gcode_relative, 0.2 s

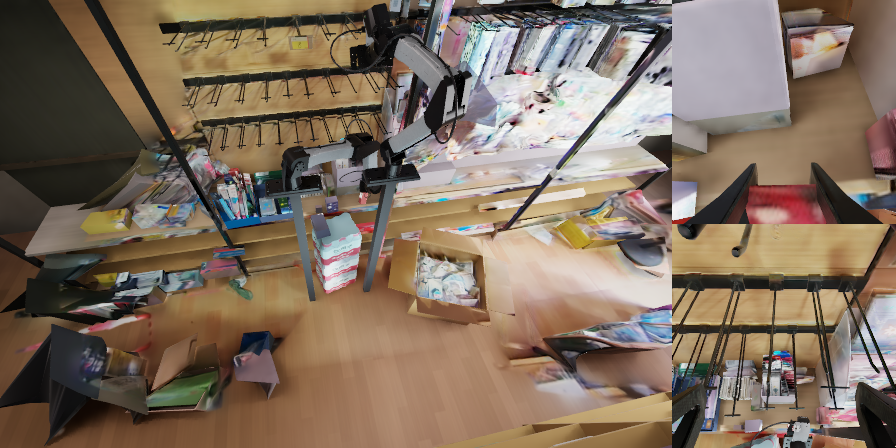R 274 -132 806, 83 -1 -55, 0 -100 2, 98. L 287 -189 165, 77 1 -64, -7 -99 -9, 34. Camera -742 163 1234, 59 -11 -80, -18 -98 0

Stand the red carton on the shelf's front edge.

T2 G91 G1 X1.8 Y-2.7 Z-7.9 A-3.0 B-1.0 C1.0 S30.3
